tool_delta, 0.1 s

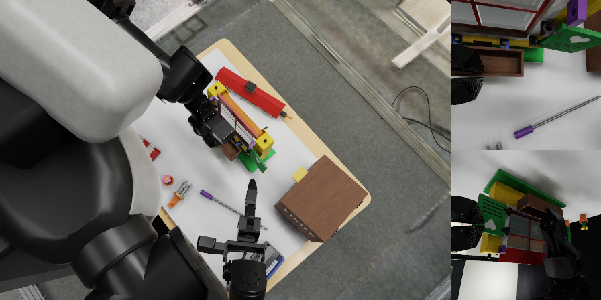R 76 970 150, 11 34 93, 4 -94 34, 0. L -25 1055 290, 23 94 -26, -75 1 -66, 4. Camera 1142, 0 97 25, 100 0 0

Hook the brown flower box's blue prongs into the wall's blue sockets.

R500500500500500500500 L500498501500500500496
